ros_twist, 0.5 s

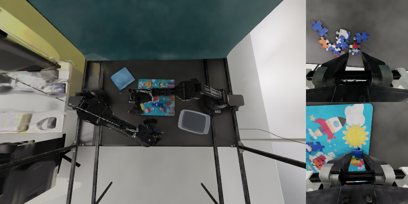R 9 102 17, -2 -2 -100, 3 100 -2, 25. L -252 10 26, 0 1 -100, 11 -99 -1, 34. Camera -156 -10 807, 20 2 -98, 0 -100 -2

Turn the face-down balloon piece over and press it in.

right_twist: {linear: {x: -0.011, y: 0.018, z: -0.010}, angular: {x: 0.01, y: 0.00, z: 0.00}}
right_gripper: {position: 0.018}
left_twist: {linear: {x: 0.000, y: 0.000, z: 0.000}, angular: {x: 0.00, y: 0.00, z: 0.00}}
left_gripper: {position: 0.033}
